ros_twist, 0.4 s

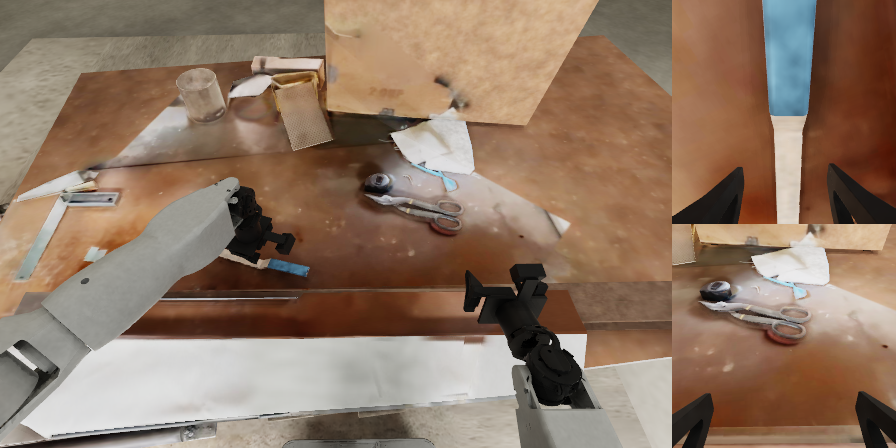R 441 -248 183, 93 -1 -37, -1 -100 -1, 89. L 567 253 72, 1 0 -100, -95 33 -1, 51. Base. Camera 164 57 787, 56 0 -83, -1 -100 -1

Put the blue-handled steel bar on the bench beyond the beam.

right_twist: {linear: {x: 0.000, y: 0.000, z: 0.000}, angular: {x: 0.00, y: 0.00, z: 0.00}}
right_gripper: {position: 0.089}
left_twist: {linear: {x: -0.010, y: -0.016, z: -0.078}, angular: {x: 0.00, y: 0.02, z: -0.01}}
left_gripper: {position: 0.051}
cmd_vel: {linear: {x: 0.000, y: 0.000}, angular: {z: 0.000}}
